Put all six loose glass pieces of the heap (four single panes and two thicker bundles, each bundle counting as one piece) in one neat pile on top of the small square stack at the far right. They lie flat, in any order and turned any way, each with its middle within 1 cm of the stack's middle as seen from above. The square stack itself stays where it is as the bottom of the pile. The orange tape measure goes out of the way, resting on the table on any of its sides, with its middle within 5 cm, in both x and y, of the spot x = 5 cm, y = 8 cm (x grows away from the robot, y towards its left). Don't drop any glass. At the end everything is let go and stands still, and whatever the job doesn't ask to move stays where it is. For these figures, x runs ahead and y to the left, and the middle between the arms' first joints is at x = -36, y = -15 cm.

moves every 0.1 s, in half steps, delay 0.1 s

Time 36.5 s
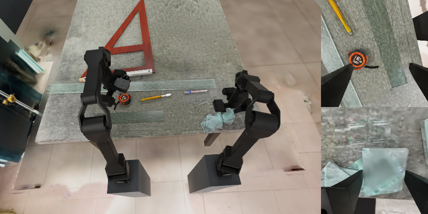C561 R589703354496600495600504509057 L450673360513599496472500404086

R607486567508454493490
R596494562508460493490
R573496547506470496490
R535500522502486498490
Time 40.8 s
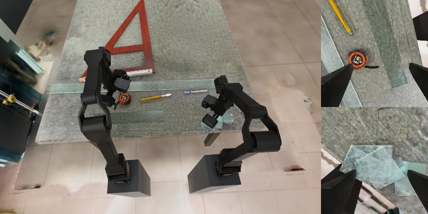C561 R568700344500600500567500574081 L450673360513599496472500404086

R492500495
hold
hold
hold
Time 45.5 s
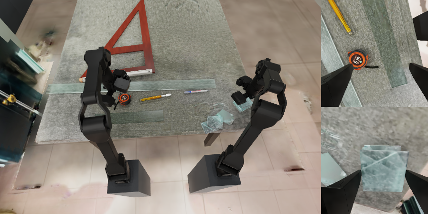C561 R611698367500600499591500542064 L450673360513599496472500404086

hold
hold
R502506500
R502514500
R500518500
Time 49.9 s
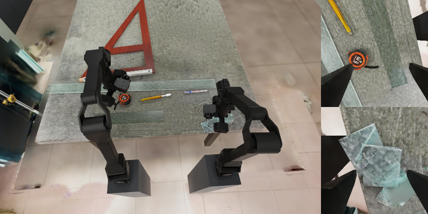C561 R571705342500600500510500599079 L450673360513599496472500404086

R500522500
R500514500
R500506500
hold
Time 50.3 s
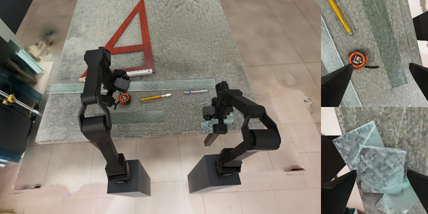C561 R571708342500600500510500599079 L450673360513599496472500404086

hold
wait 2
R500502500500500500474
R500500500500500500474
R500500500500500500486
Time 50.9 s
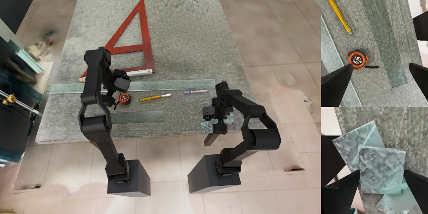C561 R571708342500600500510500599066 L450673360513599496472500404086

R500500500500500500489
R500500500500500500489
R500500500500500500489
R502482500500502500490
R504462502
R536444524500526500490
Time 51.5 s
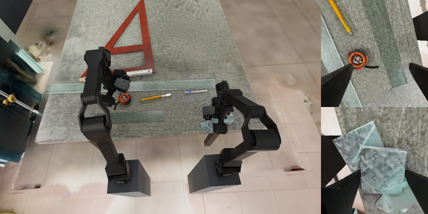C561 R571706342500600500511500599065 L450673360513599496472500404086

R565440544500548500490
R604460565502576500490
R623484576502590502490
R631494580502596502490
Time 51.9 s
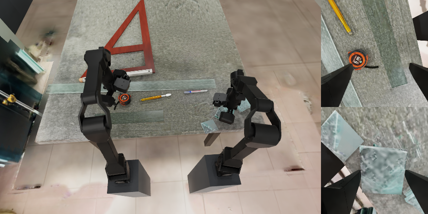C561 R586698352500600500547500588065 L450673360513599496472500404086

R625494580500594502490
R596496562500572502490
R569496544500550500490
R531498520500522500490
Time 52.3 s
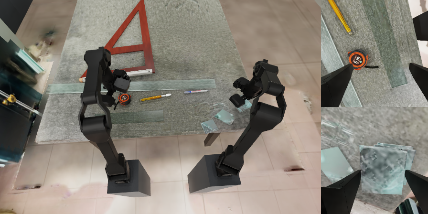C561 R608698365500600500588500548065 L450673360513599496472500404086

R511498507500506500490
hold
hold
hold
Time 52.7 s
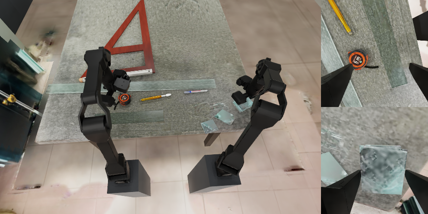C561 R611698367500600499591500542065 L450673360513599496472500404086

hold
R500506500
R500512502
R500518502
R500518500
R500514500
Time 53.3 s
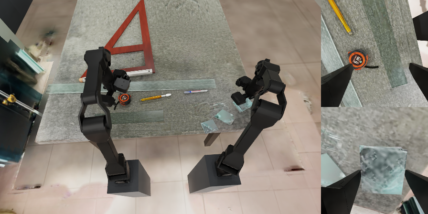C561 R611700367500600499591500542065 L450673360513599496472500404086

R500508500
hold
hold
hold
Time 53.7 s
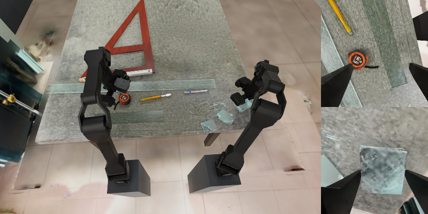C561 R611701367500600499591500542065 L450673360513599496472500404086

hold
R500500498500502500514
R500500498500500500514
R500500500500500500510
hold
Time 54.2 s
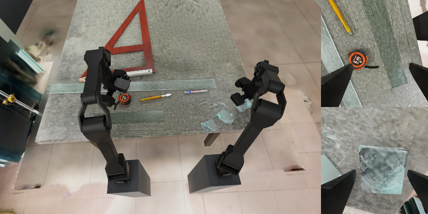C561 R611701367500600499591500542076 L450673360513599496472500404086

hold
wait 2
R500494500
R500488500
R487482491502492500500
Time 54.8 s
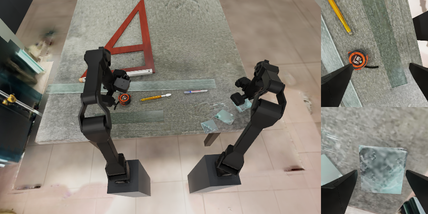C561 R611701367500600499591500542076 L450673360513599496472500404086

R477480483500486500500
R439488456500464498500
R410498436500444498500
R397514429500436500500
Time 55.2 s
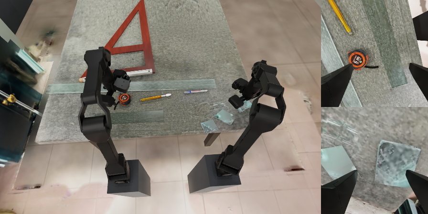C561 R603698361500600500582500557076 L450673360513599496472500404086

R403522432500440500500
R437522456500462500500
R468520478500482500500
R494510494
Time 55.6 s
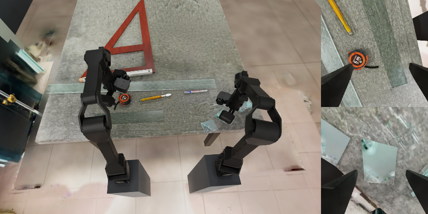C561 R587701350500600499558500582076 L450673360513599496472500404086

R498504498
hold
hold
R500506502
R500514504
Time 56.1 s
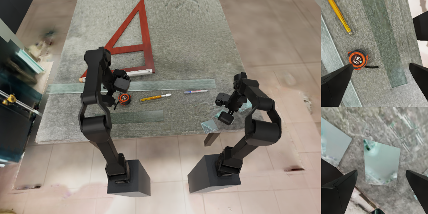C561 R586702350500600500557500582076 L450673360513599496472500404086

R500526502
R502530500
R500528500
R500522500
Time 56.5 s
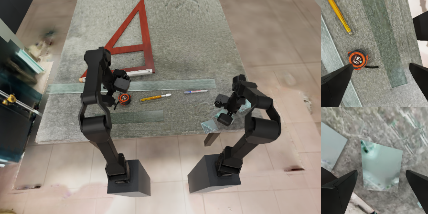C561 R586707350500600500557500582076 L450673360513599496472500404086

R500514500
R500508500
hold
hold
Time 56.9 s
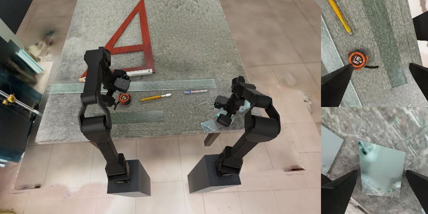C561 R586709350500600500557500582076 L450673360513599496472500404086

hold
hold
R500500500500498500474
R500500498500498500474
R500500500500500500487
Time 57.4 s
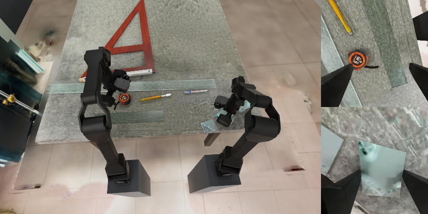C561 R586709350500600500557500582062 L450673360513599496472500404086

R500500500500500500491
R500500500500500500491
R500500500500500500491
R500484500
R500468498
R502446502
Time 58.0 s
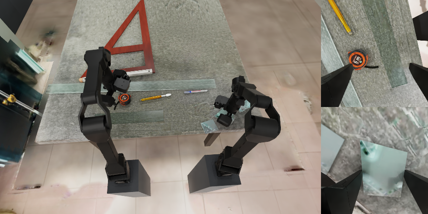C561 R586706350500600500557500582060 L450673360513599496472500404086

R506436504500502500490
R536452528500524500490
R565472546500544500490
R592486564502560500490
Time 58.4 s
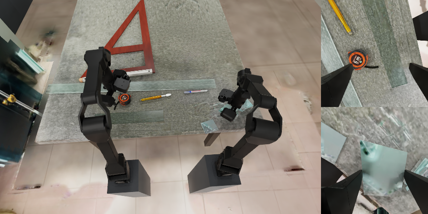C561 R591698353500600499565500576060 L450673360513599496472500404086

R601492572502566502490
R584494561502554500490
R563496544500542500490
R532498522500520500490
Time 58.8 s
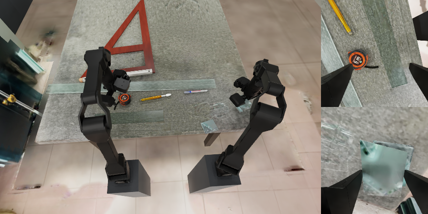C561 R608697366500600500589500545060 L450673360513599496472500404086

R511498507500506500490
hold
hold
hold
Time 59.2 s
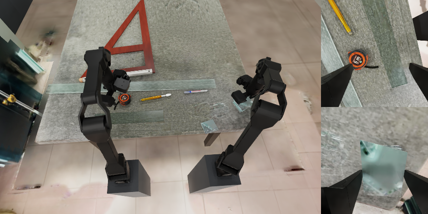C561 R611697367500600499592500539060 L450673360513599496472500404086

hold
R500506502
R500512502
R502518500
R502520500
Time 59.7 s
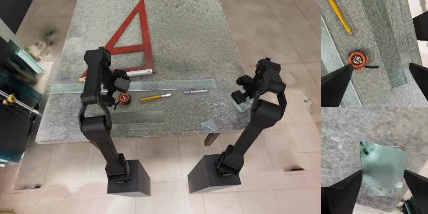C561 R611699368500600500592500539060 L450673360513599496472500404086

R500514498
R498506500
hold
hold
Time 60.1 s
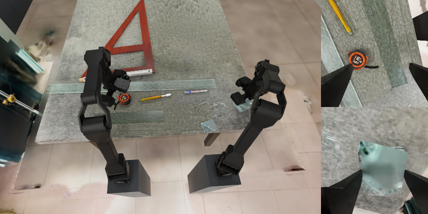C561 R611701367500600500592500539060 L450673360513599496472500404086

hold
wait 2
R500500498500500500526
R500500500500500500526
R500500500500500500518
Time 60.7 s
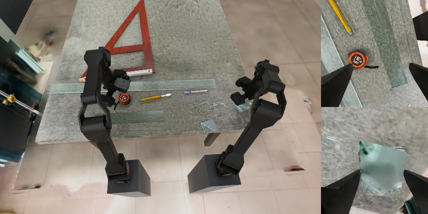C561 R611701367500600499592500539077 L450673360513599496472500404086

hold
hold
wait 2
R500494500
R500488500
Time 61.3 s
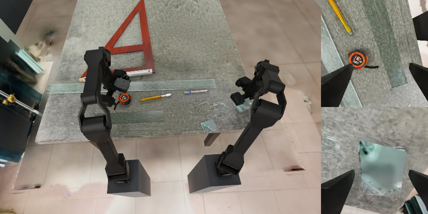C561 R611701367500600499592500539085 L450673360513599496472500404086

R488484493
R475480486
R446488465500502502500
R425496451
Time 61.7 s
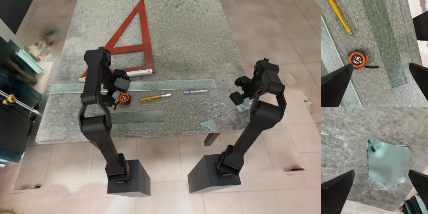C561 R607697365500600500592500540085 L450673360513599496472500404086

R402506436500506502500
R389510431500506500500
R383516425500506502500
R383518425500506502500
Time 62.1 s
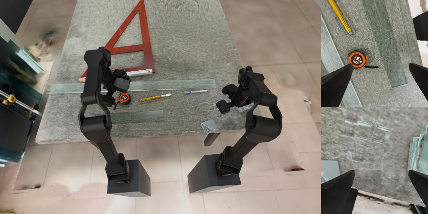C561 R588698352500600499593500537085 L450673360513599496472500404086

R393520431
R402518438500504502500
R431514454
R454510471
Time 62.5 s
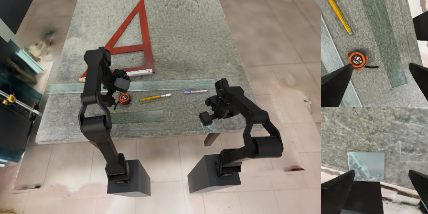C561 R567701339500600500594500534085 L450673360513599496472500404086

R479504487
R494502494
hold
hold
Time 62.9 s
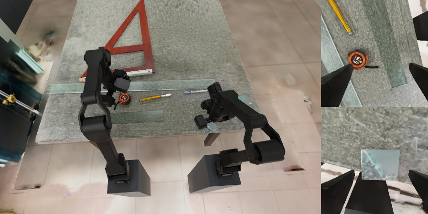C561 R563702336500600500594500533085 L450673360513599496472500404086

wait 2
R498508500
R498514500
R500524500500502500500
R500530500
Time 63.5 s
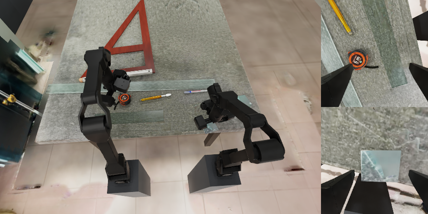C561 R563704336500600500594500533085 L450673360513599496472500404086

R500528500
R500522500
R500512500
R500506500
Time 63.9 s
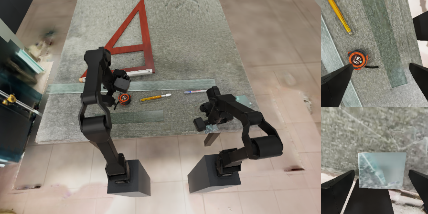C561 R563709336500600500594500533085 L450673360513599496472500404086

hold
hold
hold
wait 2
R500500502500500500473
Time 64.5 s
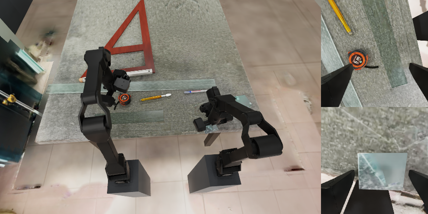C561 R563709336500600500594500533085 L450673360513599496472500404086

R500500502500500500473
R500500502500500500486
R500500500500500500489
R500500500500500500489
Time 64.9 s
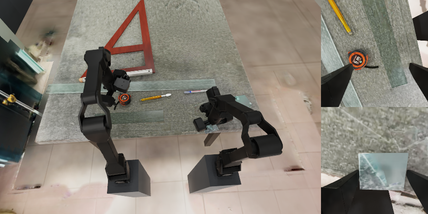C561 R563709336500600500594500533070 L450673360513599496472500404086

R500500500500500500489
R508482505
R517466511
R546446529500498500490
R571436541500494498490
R598448562502492498490
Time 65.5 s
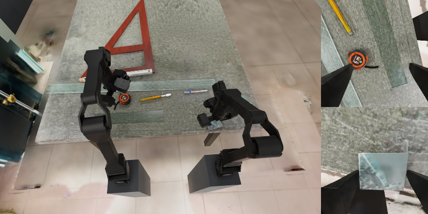C561 R569702340500600500594500533070 L450673360513599496472500404086

R611468571500492498490
R621486574500492498490
R621494576500492498490
R611498569500494500490
